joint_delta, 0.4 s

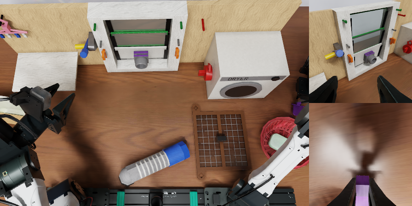R joints -37 135 109 -70 1 -25, 335 -516 31, -11 5 -99, -22 -97 -3, 13. L joints 32 41 38 -21 60 21, 256 237 302, 84 -50 -20, -51 -86 -1, 47. Camera 13 8 914, 33 0 -94, 0 -100 0

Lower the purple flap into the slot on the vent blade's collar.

R511244404486459439487 L500500500500500500501
